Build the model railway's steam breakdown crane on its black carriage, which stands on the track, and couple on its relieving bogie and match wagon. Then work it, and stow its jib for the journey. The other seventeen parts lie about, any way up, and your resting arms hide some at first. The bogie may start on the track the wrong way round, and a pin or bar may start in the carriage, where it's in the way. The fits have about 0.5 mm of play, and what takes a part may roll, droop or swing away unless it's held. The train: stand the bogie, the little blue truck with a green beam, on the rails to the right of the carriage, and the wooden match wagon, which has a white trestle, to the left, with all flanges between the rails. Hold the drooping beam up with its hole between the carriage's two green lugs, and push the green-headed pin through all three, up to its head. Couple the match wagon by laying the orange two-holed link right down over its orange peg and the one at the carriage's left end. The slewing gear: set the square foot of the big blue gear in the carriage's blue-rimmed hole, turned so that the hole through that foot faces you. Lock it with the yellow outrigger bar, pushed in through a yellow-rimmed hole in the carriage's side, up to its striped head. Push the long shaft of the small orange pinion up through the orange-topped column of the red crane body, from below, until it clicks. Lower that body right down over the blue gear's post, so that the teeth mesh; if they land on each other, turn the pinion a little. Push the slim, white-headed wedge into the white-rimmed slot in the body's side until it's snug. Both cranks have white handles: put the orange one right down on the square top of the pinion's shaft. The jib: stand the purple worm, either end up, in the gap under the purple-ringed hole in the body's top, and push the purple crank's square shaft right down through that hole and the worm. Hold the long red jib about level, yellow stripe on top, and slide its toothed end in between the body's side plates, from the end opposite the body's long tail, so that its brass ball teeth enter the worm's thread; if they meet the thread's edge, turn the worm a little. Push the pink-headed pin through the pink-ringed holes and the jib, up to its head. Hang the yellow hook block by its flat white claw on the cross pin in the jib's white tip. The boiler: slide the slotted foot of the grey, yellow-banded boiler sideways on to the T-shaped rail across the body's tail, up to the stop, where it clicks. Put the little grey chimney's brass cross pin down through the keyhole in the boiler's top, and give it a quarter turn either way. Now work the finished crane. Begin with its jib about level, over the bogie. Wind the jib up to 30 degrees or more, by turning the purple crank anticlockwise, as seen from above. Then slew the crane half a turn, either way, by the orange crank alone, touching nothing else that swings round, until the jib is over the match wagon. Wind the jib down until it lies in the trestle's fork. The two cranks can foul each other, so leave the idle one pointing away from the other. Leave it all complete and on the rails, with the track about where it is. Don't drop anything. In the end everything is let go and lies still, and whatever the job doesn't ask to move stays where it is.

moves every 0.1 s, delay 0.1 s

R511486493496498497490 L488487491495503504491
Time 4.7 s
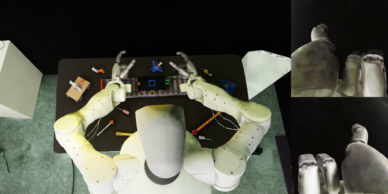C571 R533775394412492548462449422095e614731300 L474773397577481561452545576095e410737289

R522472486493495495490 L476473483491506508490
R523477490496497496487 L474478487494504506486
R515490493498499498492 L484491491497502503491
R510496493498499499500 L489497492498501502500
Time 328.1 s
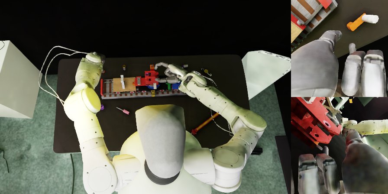C571 R510776374406535493507498400052e609745296 L428804399489599490490509599031e434709311

L500507502503503504500
L500506502503502504500
L500504502502502503500
L501504502501502502500
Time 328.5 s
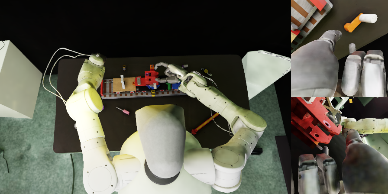C571 R510776374406535493507498400052e609745296 L428807400484598493493506600031e436711312

L501504502501502502500
L501505501502502502500
L500504501502501503500
L500504501501501503500
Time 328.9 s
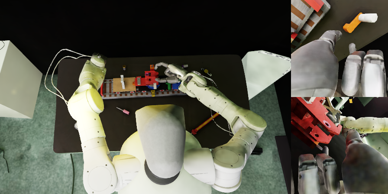C571 R510776374406535493507498400052e609745296 L428809400480598496496504600031e437712312

L501503502
L501503502501502502500
L501503501502502502500
L501503501
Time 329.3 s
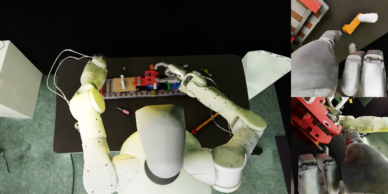C571 R510776374406535493507498400052e609745296 L428810400477597497498502600031e438714312

L500503501501501502500
L500503501501502503500
L501503502502502502500
L501503502502501502500
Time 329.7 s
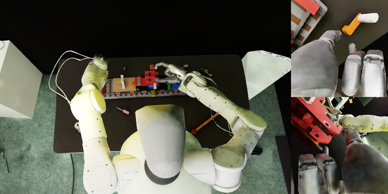C571 R510776374406535493507498400052e609745296 L428812401474597499500501600031e439714312

L500503501
L500502501
hold
hold
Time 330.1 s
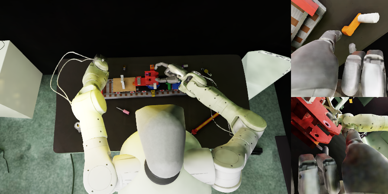C571 R510776374406535493507498400052e609745296 L428813401473596500500500600031e439716312

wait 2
L500501501500501501500
L499502501
L499504500
L499504500
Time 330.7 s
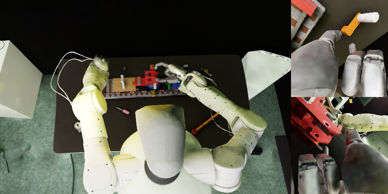C571 R510776374406535493507498400052e609745296 L427814401472596500501500600031e439716312

L499504500
hold
L500502500500501500500
L500503500
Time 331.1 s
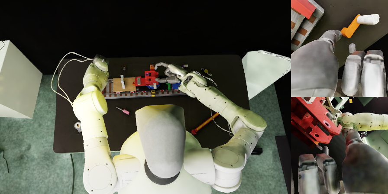C571 R510776374406535493507498400052e609745296 L427815401472596500501500600031e440718312

L499504500
L499504500
L499503500500501501500
hold
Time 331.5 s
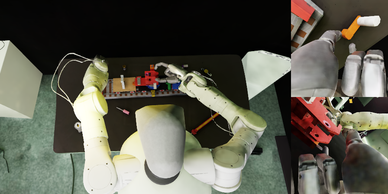C571 R510776374406535493507498400052e609745296 L427816401472596500502500600031e440720312

L499502500
L499503501
L499504501
L499504500
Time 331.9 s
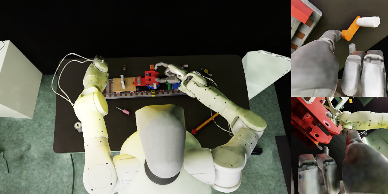C571 R510776374406535493507498400052e609745296 L426817401471596501502500600031e440721312

L499504499
L499504500
L499504500
L499504500
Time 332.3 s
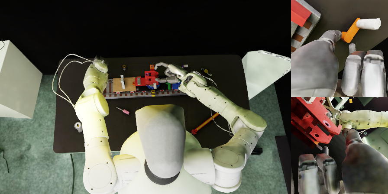C571 R510776374406535493507498400052e609745296 L426819401471596501502500600031e440723312

L499503500
L500503500
L500503500
L499504500
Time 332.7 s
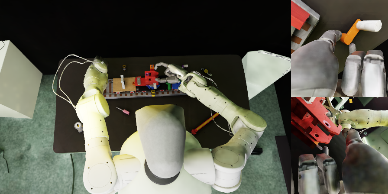C571 R510776374406535493507498400052e609745296 L425820401471596501502500600031e441725311

L499504500
L499504499
L500502500
hold
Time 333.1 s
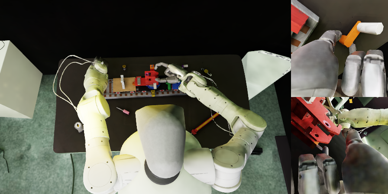C571 R510776374406535493507498400052e609745296 L425821401471596501502500600031e441727311

hold
hold
hold
L500500500500500500474
L500500500500500500474
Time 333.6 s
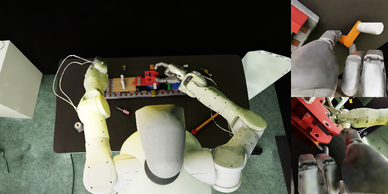C571 R510776374406535493507498400052e609745296 L425821401471596501502500600016e441728311

L500500500500500500493
L500500500500500500494
L500500500500500500494
hold
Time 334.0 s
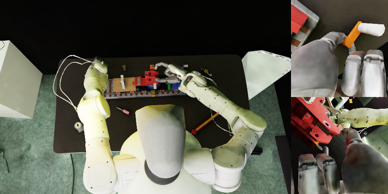C571 R510776374406535493507498400052e610745295 L425821401471596501502500600015e441727311

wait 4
R506500500 L500497500
R512501500501502500500 L500494500
R514502500 L499491500
R514502500501502500500 L499491500
R514501500 L499491501
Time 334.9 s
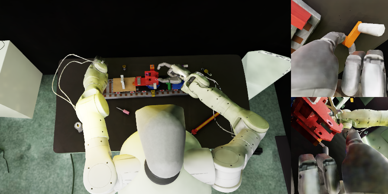C571 R516777374406535496504499400052e612744293 L425818401472596500502501600015e440723312

R514501500501502500500 L499492501501501500490
R514501500 L499492501
R512501500501501500500 L498493501
R510500502502503499500 L502490500501502502490
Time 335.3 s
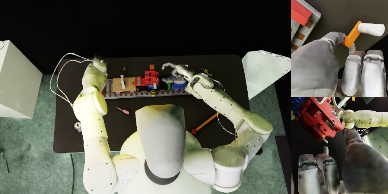C571 R521777374406535498502501400052e615743291 L425815401472596501503500600015e439718312

R509498504502505499500 L505488499501503503490
R508498505501505499500 L506486500501503502490
R508498505501505499500 L506487500501503502490
R508498504502505499500 L506487500501504502490
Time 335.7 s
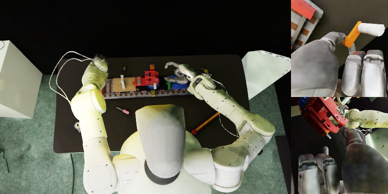C571 R524776376407536505495503400052e616742290 L428810401469595503508499600015e439712313

R508498504502505498500 L507487499501504502490
R508498505501505498500 L506487499502503503490
R506498504501503499500 L504491500501502502490
R504498505501503500500 L506492500501502501490
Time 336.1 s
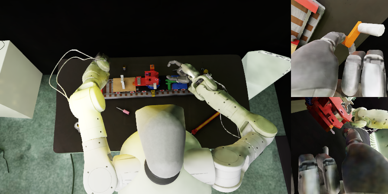C571 R527776378408538512489505401052e618742289 L430806400466594506512498599015e440706313

R504497506502504500500 L509491498501503501490
R505496507502505499500 L510489499501503502490
R505496507501505499500 L509489499501502502490
R504496507501505499500 L509490499501502502490
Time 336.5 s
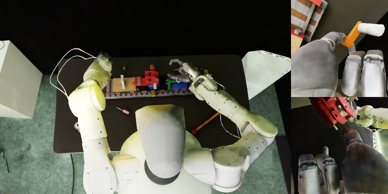C571 R529774381409538519483507402052e618742289 L434802400465593508516498599015e441701313

R504496507502505499500 L510490499501503502490
R505496507502504499500 L510489498
R504497506501503499500 L507491499501502501490
R503496508501504499500 L508492499
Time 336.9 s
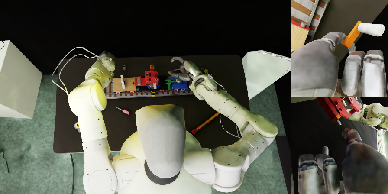C571 R531773384411539525477509403052e618741289 L438798399463592510519498598015e443696312

R502495510501505499500 L510492498500502501490
R502494510501505500500 L511491499500502502490
R502494510501505500500 L511491499501502502490
R502494511501505499500 L511491498501502501490e499492498
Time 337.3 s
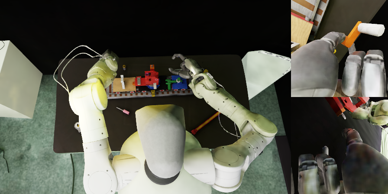C571 R532771388414539532470511405052e617741290 L443795398461592511522498598015e444693312

R502494511501505499500 L511491498501502501490e497492497
R502494511501505499500 L509491498501502501490
R502495509501504499500 L508492499
R501495510 L509493499501502501490
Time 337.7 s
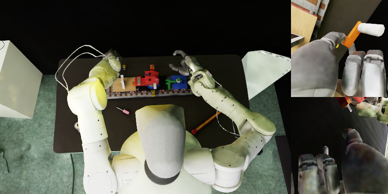C571 R532769392417540538464513408052e616741292 L447791398461591513525497597015e445690311

R500495512499502499500 L510492498
R499494513499503499500 L511492498501502502490
R499494513499503499500 L511492498
R499495513499503499500 L511492498500502501490e497495498
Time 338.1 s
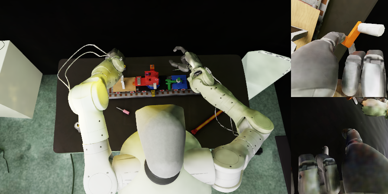C571 R532767397419542541460512409052e614741295 L452788397459590514527497596015e446687311

R499495513499503499500 L511491499500502501490e495496498
R499494513498502500500e495494510 L510492498501501501490
R499495512498502500500e495494510 L509493498501502501490
R498496512498501499500 L510493499
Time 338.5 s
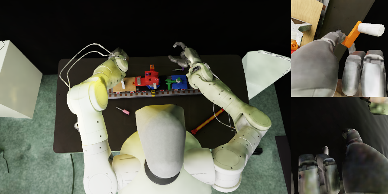C571 R532764403421543543457510410052e611740298 L456785396459590516530497595015e446685310

R497499511496500498500 L511493498501502501490
R497499512496500499500 L512493497501502502490
R496498512496499499500 L512492498e497497498
R496498512496499499500 L512492498501502501490e495498498
